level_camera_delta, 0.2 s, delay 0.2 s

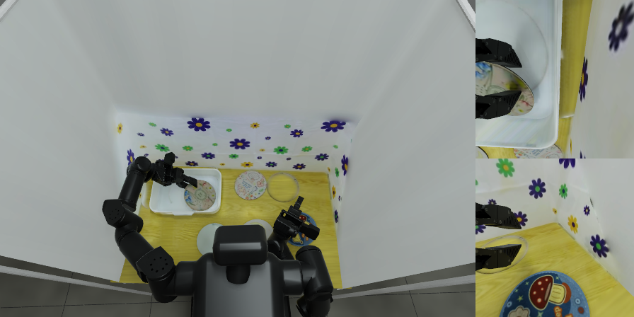R 282 1219 451, 40 60 69, -30 80 -52, 30. L -260 1308 576, 43 90 2, 90 -43 1, 44. Camera 1349, -1 87 49, 100 1 0

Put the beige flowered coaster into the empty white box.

R500500500500500500501 L488512497499500511502
